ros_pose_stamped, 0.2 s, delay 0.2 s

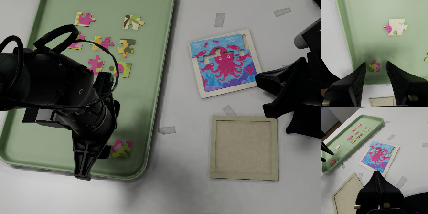R 311 -55 34, 34 74 -58, 69 -62 -38, 0. L 208 196 32, -2 1 -100, 99 -11 -2, 45. Camera 1 0 709, 36 15 -92, 6 -99 -14
right_pose: {position: {x: 0.3115, y: -0.0554, z: 0.0343}, orientation: {x: -0.842, y: -0.285, z: -0.317, w: 0.330}}
right_gripper: {position: 0.0000}
left_pose: {position: {x: 0.2077, y: 0.1964, z: 0.0325}, orientation: {x: -0.746, y: -0.666, z: 0.004, w: 0.007}}
left_gripper: {position: 0.0446}

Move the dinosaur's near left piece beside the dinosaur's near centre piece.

right_pose: {position: {x: 0.3114, y: -0.0553, z: 0.0341}, orientation: {x: -0.843, y: -0.286, z: -0.316, w: 0.330}}
left_pose: {position: {x: 0.2031, y: 0.1950, z: 0.0213}, orientation: {x: -0.746, y: -0.666, z: 0.004, w: 0.007}}
left_gripper: {position: 0.0156}
